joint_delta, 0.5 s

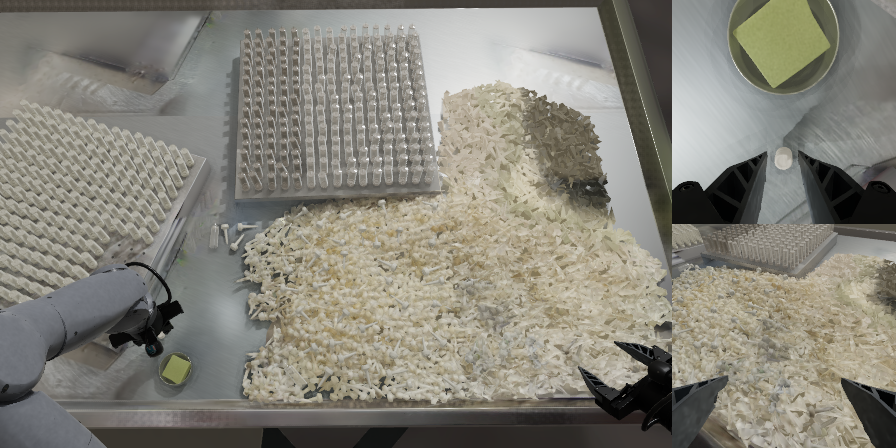R joints -5 40 -5 -99 62 11 63, 252 -491 205, 69 43 -59, 50 -86 -4, 82. L joints 135 55 -88 -107 -2 -21 -23, 346 329 24, 1 0 -100, -50 87 0, 23. Camera 66 -44 1157, 42 0 -91, 0 -100 -1

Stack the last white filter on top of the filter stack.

L379516528470456430453521
